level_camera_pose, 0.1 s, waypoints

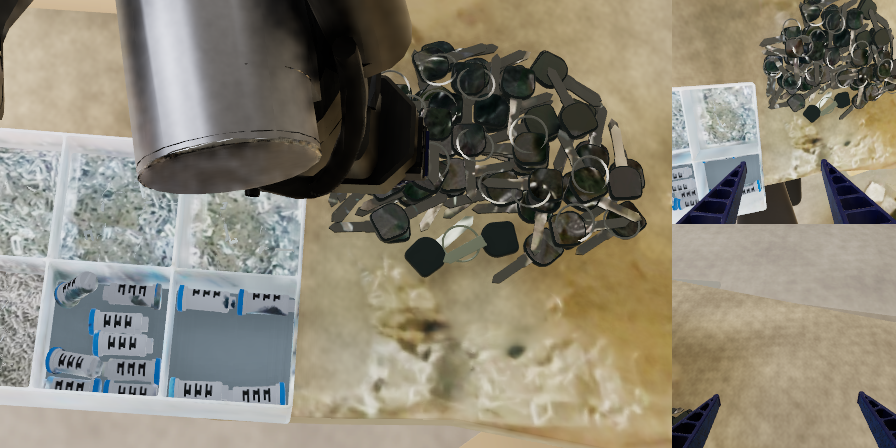R 345 708 373, -17 57 81, 98 -1 21, 103. L 39 712 228, 22 97 13, 98 -21 -7, 59. Camera 854, 6 96 27, 100 -6 0
R586677343483557581598499521103 L510678307522597513598479493059

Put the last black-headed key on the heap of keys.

done
